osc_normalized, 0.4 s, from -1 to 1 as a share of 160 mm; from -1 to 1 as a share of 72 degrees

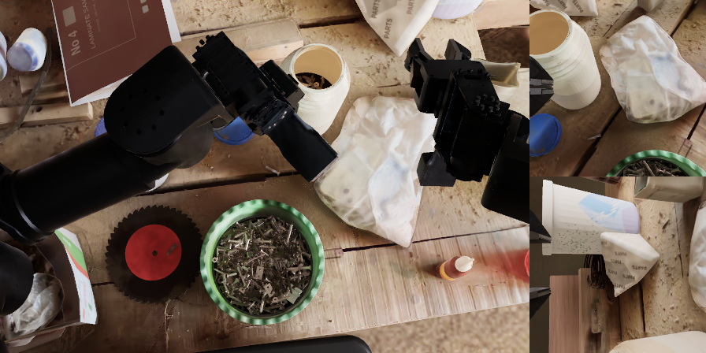R 546 -262 267, 86 -12 -50, 14 99 0, 44. L 485 -36 238, 21 -30 -93, -50 78 -37, 3. Camera 191 23 898, 29 -3 -96, -10 -99 0

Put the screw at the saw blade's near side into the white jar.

[0.000, 0.000, 0.000, 0.000, 0.000, 0.000, 0.16, 0.441, -0.350, -0.129, -0.026, -0.001, 0.036, 1.00]
